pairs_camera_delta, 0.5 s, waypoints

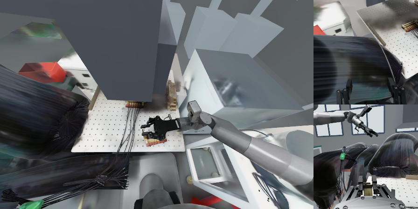R -40 90 311, -92 4 -39, -24 -84 48, 18. L -519 62 159, 25 -32 91, 91 40 -11, 70. Camera 453, 11 -52 -85

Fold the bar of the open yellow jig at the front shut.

R: position x=+27 y=-3 z=+11 rotation rx=+0.8 ry=+3.2 rz=-1.5 grip=-1
